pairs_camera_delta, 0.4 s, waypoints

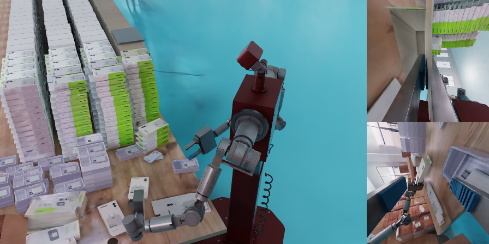R 27 166 1945, -80 55 -26, 26 69 68, 74. L -203 340 1739, -5 -40 92, -1 -92 -40, 2. Base. Head 0 54. Camera 1339, 0 -83 -56

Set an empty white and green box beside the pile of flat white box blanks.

R: grip=+1 | L: position x=+0 y=-6 z=-5 rotation rx=+1.8 ry=-0.1 rz=+0.0 grip=-1 | base forward=+0 left=+0 turn_left=+0.0
